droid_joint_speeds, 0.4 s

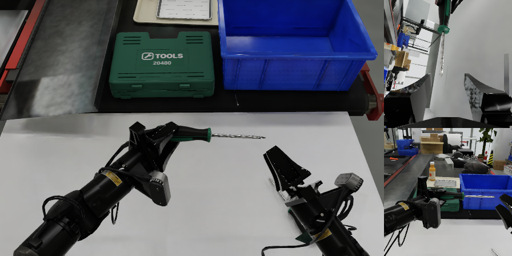R joints 8 68 -32 -31 -55 96, 329 -158 367, 78 53 33, -46 14 87, 53. L joints -28 83 -64 50 -19 36, 384 25 360, 73 -69 -3, 9 5 99, 31. Camera 1 1 883, 61 -2 -79, -3 -100 1

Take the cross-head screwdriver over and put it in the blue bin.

[0.01, 0.08, -0.11, -0.01, 0.04, 0.02, 0.39, 0.00, 0.00, 0.00, 0.00, 0.00, 0.00, 1.00]
